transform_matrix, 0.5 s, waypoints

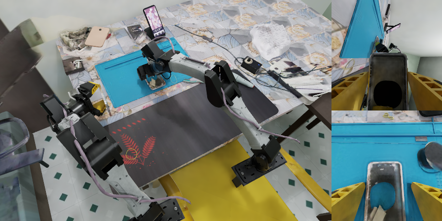R 607 -31 29, 61 1 -79, 3 -100 1, 93. L 491 237 133, 49 -86 -14, 28 0 96, 75. Camera -71 226 826, 47 -24 -85, -43 -90 1
right matrix: 0.793 0.032 0.609 0.607 0.032 -0.999 0.012 -0.031 0.609 0.010 -0.793 0.029; gripper: 0.093
left matrix: 0.829 0.279 0.485 0.491 0.505 0.000 -0.863 0.237 -0.241 0.960 -0.141 0.133; gripper: 0.075

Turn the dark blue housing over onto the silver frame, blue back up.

right matrix: 0.760 0.018 0.649 0.588 -0.154 -0.966 0.207 -0.024 0.631 -0.258 -0.732 0.108; gripper: 0.094
left matrix: 0.827 0.277 0.489 0.491 0.508 0.004 -0.862 0.197 -0.241 0.961 -0.137 0.132; gripper: 0.062
